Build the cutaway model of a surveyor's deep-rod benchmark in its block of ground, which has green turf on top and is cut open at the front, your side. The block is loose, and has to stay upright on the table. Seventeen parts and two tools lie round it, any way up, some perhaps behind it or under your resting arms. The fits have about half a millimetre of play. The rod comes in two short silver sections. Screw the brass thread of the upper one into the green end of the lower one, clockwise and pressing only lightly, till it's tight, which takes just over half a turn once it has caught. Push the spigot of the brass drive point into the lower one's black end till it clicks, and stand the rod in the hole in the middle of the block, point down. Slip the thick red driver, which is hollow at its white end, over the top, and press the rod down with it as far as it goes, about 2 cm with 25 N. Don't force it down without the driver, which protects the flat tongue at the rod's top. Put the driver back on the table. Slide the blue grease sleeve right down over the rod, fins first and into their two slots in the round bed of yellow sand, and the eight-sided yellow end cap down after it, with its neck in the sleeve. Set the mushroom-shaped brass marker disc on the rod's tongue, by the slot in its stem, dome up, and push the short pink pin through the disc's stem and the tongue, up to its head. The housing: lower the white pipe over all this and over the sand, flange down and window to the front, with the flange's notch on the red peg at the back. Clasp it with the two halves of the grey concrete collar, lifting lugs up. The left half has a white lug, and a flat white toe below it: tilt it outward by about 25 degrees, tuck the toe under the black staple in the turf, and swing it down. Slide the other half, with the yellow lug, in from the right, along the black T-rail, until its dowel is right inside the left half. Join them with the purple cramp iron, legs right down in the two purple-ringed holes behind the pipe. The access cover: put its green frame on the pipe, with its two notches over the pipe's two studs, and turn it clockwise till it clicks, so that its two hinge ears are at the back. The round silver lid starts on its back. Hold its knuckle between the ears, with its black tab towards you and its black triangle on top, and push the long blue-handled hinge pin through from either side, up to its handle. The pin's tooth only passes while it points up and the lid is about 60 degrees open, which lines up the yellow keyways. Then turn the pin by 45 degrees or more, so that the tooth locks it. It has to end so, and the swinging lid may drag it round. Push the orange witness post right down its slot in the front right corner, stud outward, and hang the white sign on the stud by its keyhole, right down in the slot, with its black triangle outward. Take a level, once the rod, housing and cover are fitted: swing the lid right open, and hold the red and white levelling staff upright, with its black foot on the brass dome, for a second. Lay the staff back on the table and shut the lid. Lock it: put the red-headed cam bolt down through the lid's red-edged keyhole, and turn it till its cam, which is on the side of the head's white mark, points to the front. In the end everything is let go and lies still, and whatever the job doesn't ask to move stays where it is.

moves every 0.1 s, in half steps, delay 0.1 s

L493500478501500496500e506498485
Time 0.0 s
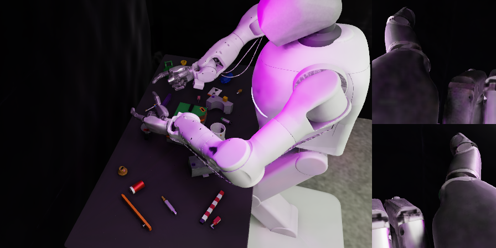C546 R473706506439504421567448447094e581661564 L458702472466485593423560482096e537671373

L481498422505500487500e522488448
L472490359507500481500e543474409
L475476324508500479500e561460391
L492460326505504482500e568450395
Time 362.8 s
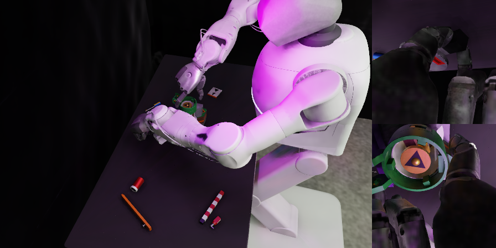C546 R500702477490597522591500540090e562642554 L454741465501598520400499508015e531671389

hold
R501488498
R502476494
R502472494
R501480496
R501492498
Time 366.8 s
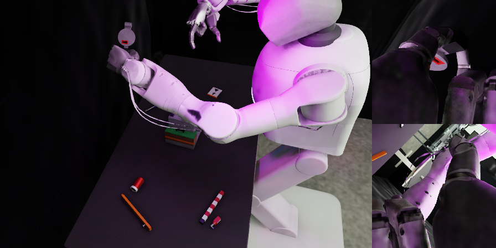C546 R518656506526573437596488526090e601637578 L440659498504543590400494508015e525661400

L611564502513542477490e526556465
L656572489518556470490e540574451
L686560468525562467490e553580439
L699538445532564465490e564576434
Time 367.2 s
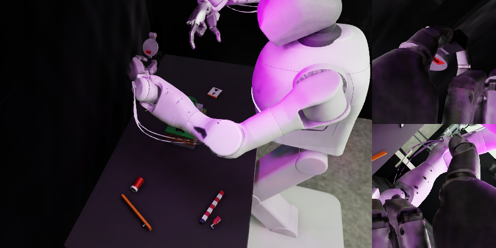C546 R518656506526573437596488526090e601637578 L467671497541528587409508541015e531672393

L691516425534562466490e569566436
L664498417531554469490e564550443
L624490427526542478490e553534456
L574490453516526487490e532518473
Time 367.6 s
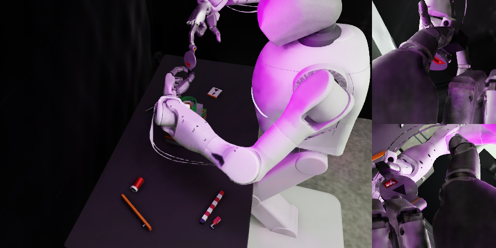C546 R518656506526573437596488526090e601637578 L505673482577496563438512577015e544684380

L526496482507510494490e512506490
L504500495
hold
hold
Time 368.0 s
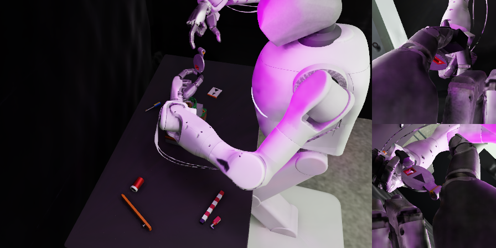C546 R518656506526573437596488526090e601637578 L511672478582489557444510582015e547686378

hold
R500500500500498500460
R500498500500498500460
R501500498501500498460
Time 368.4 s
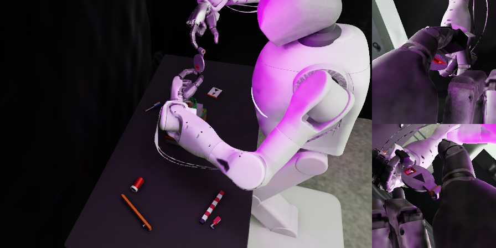C546 R518656507527573437596488526058e601637578 L511672478582489557444510582015e547686378

R500500500501500498469
R500500500500498500482
hold
hold
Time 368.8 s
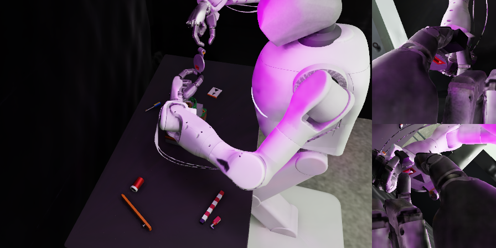C546 R518656506527573437596488527017e600637577 L511672478582489557444510582015e547686378

hold
R487492501501500503500e488498498
R457472505506496507500e457496490
R428448505511492511500e423490477
R418434497511490511500e410480468
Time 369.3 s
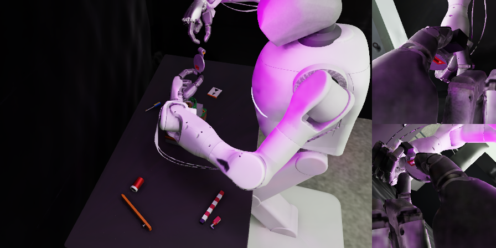C546 R511652508526576440595490528017e595636576 L511672478582489557444510582015e547686378

R431436491509492510500e419476465
R457456490506496507500e448484474
R483482494e479492488
hold
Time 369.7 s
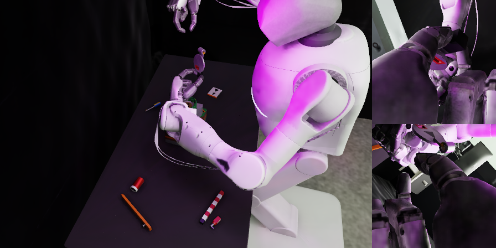C546 R499642506524580445595493531017e581632570 L511672478582489557444510582015e547686378

hold
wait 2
R504506489507496505500e498498499
R510522463520490514500e495498496
R518538436534482528500e491498495
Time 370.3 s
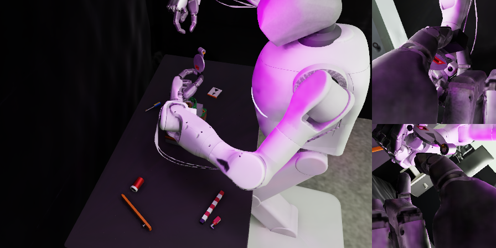C546 R500643504522584450594495533017e580632570 L511672478582489557444510582015e547686378

R526542420540476541500e490496494
R531534420538472547500e491496495
R528524432529474541500e491496495
R522512455518484526500e493498495
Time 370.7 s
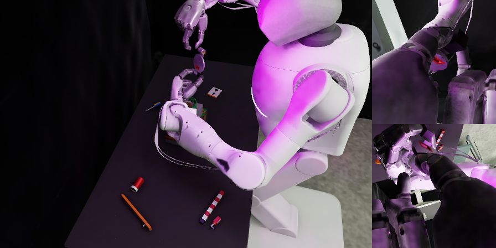C546 R505651488501597477586510550017e578631569 L511672478582489557444510582015e547686378

R509504482507494509500e496500499
hold
hold
hold
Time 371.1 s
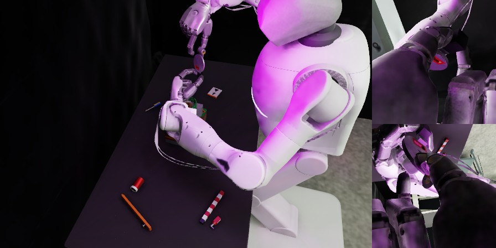C546 R507651484495598483582514555017e577631568 L511672478582489557444510582015e547686378

hold
R500508500501504503500
R501516498
R501516498502504501500
R501514498502506501500
R503512499
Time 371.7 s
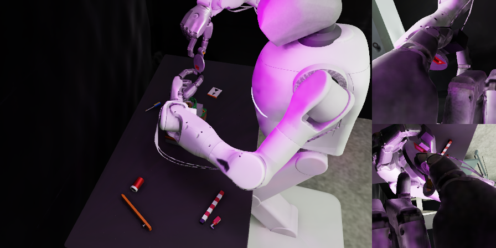C546 R507654484493598484584515553017e578632568 L511672478582489557444510582015e547686378

R501512498502504501500e507490505
R498510499e506488502
R498508499
R500508500
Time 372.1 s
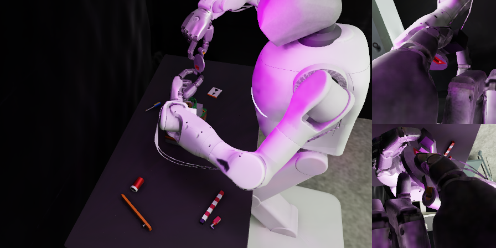C546 R507657484492599485585514551017e578631569 L511672478582489557444510582015e547686378

R500508500
R498508499
R498508499
R498506499
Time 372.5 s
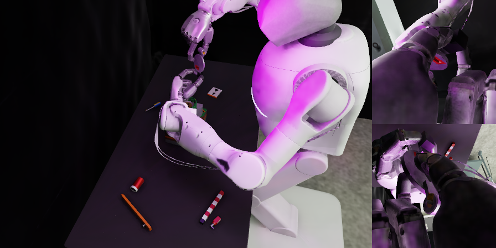C546 R507658483492599485585514551017e579632569 L511672478582489557444510582015e547686378

R498506499
R498506499
R499508497
R499504497
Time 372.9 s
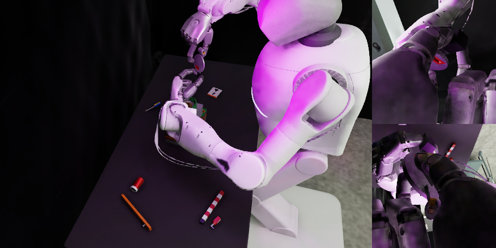C546 R507660483492599485585514551017e578632569 L511672478582489557444510582015e547686378

R498504499499500502492
R498506499499500502492
R500508500e502492501
R500504500e502492501
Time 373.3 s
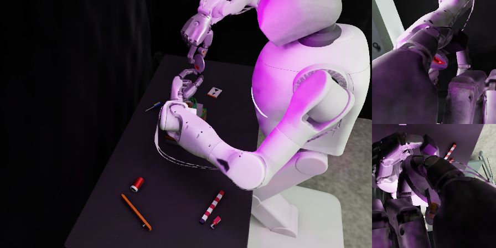C546 R507661483492599485585515551009e579632569 L511673478582489557444510582015e547686378

R500500500500500500491
R500500500500500500491
hold
hold
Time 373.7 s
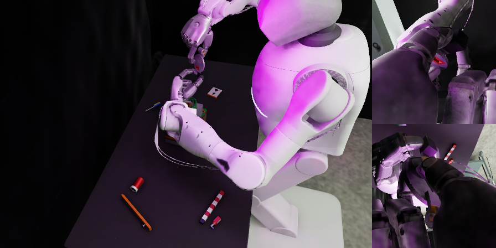C546 R507661483492599485585515551004e579632569 L511672478582489557444510582015e547686378

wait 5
L500500500500500500514
L500500500500500500506
L500500500500500500516
L500500500500500500511
L500500500500500500507
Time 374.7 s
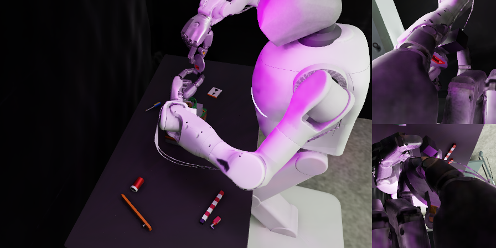C546 R507661483492599485585515551004e579632569 L511672478582489557444510582025e547686378

hold
L490494494
L481490488e486482492
L477488487e484480492
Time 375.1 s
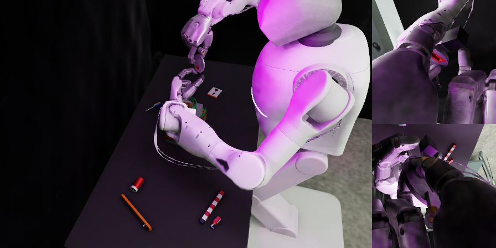C546 R507661483492599485585515551004e579632569 L510672477582489556445511583028e546686378

L475492486
L478490485
L478490485
L481490488
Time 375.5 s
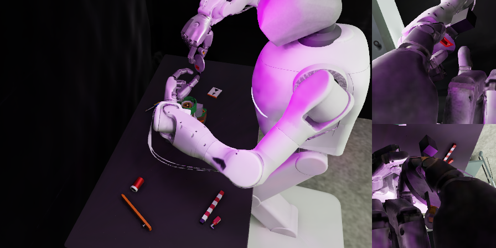C546 R507661483492599485585515551004e579632569 L505670474582489556445511583028e544683377

L482490491500500500510
L485492490500500500510
L486492491500500500506
L486492492
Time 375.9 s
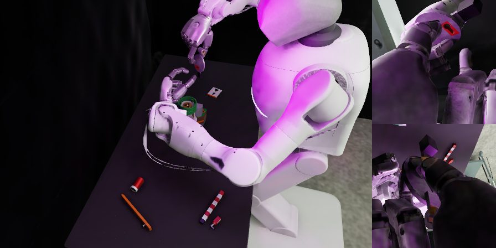C546 R507661483492599485585515551004e579632569 L501669472582490556445511583037e542681377

L486492492e490484494
L488494493e490484494
L490496494
L491496495
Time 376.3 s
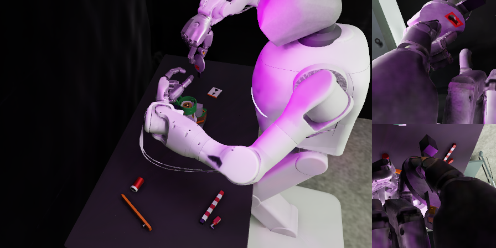C546 R507661483492599485585515551004e579632569 L499667470582490556444511582038e540679377

L491496495
L493496495
L494496498
L493496497
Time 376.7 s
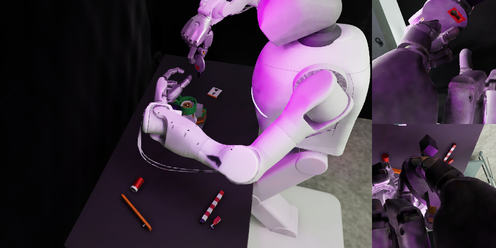C546 R507661483492599485585515551004e579632569 L497667469582490557444511582038e540678377

L493496495
L495496496
L494496498
L493496497
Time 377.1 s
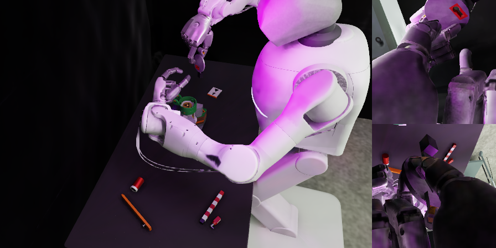C546 R507661483492599485585515551004e579632569 L496666468582490557444511582038e539677377

L493496497
L495498496e493488495
L495498496e494488493
L493496497
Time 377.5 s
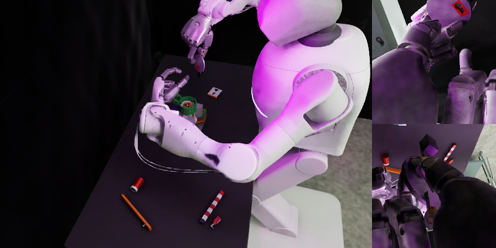C546 R507661483492599485585515551004e579632569 L494666468582490556445511583038e538676377

L496496499
hold
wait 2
L505498498494498504500e500494489
L516492491478498517500e500474461
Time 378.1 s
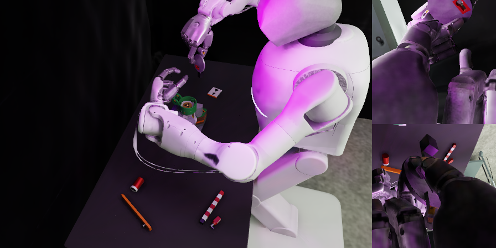C546 R507661483492599485585515551004e579632569 L494665467582491557444511582038e538674375

L529488481463498531500e501450436
L537492469454494536500e510434418
L542502463450490535500e521432416
L538508463458490527500e524442430
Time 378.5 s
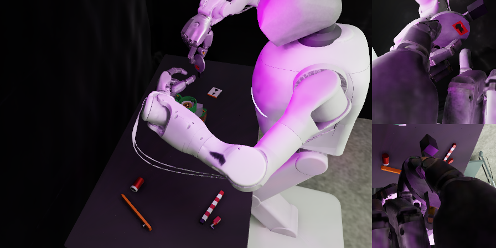C546 R507661483492599485585515551004e579632569 L503664462577530556437523574038e539664362

L523506474475494516500e518464458
L508504490491498507500e508486486
hold
hold
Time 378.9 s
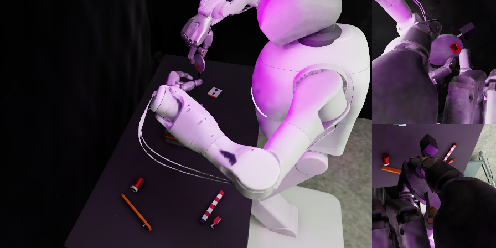C546 R507661483492599485585515551004e579632569 L506665459573541554434526570038e542658355

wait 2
R498502499e500502500
R493504495493496506499e504506501
R488508491489492513499e510510506
R489514489485488516499e512514507
R492518488484484520499e516518508
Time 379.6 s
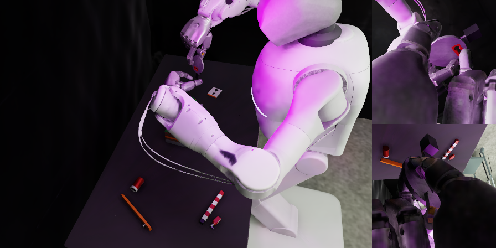C546 R505662482486597479581523553003e580633570 L506665459573542554434526570038e542658355

R496520488484480524499e518518509
R504522489486476525499e520518510
R512524492488474525499e520518510
R519526494490472526499e522518510
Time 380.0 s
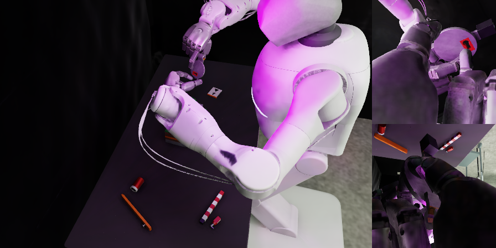C546 R505667479474590465566543562003e584637572 L506665459573542554434526570038e542658355

R526526495491474522499e521516508
R525524497495476519499e517512506
R522520500497482514499e511508504
R515512499499490508499e507506503
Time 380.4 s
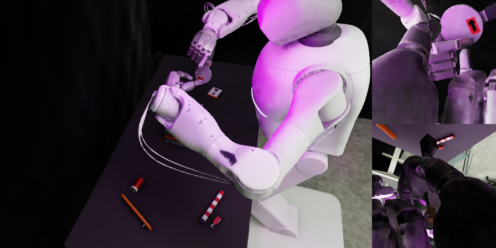C546 R510672478467583455545556570003e588640573 L506665459573542554434526570038e542658355

R506504500e502502501
hold
hold
hold
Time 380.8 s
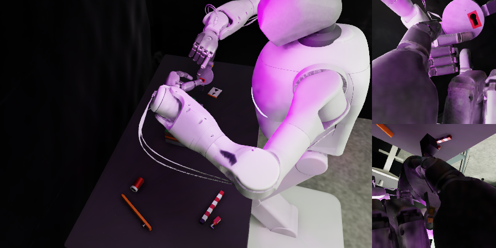C546 R511673478466582454542557571003e589640574 L506665459573542554434526570038e542658355

hold
L498488499
L498476499
L501470498498498499500
L501478498
L500492500
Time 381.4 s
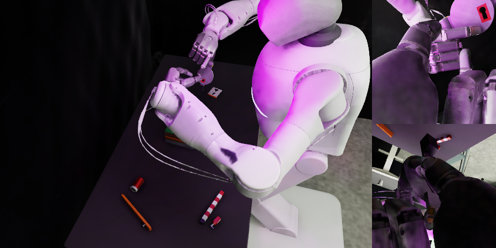C546 R511673478466582454542557571003e589640574 L505660459573542554433526569038e542657355

hold
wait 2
L539542487493508480500e513504488
L632622456479524436500e544510463
L702652425471534403500e566510446
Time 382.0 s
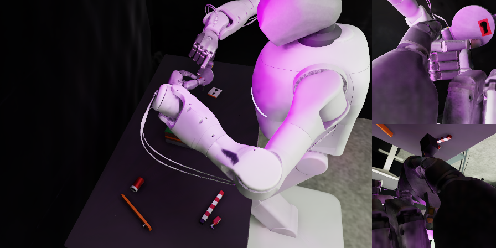C546 R511673478466582454542557571003e589640574 L514667456581533548441538571038e544657353

L669600432479526419500e555502457
L572536469492510465500e524498481
L513506494498502493500
hold
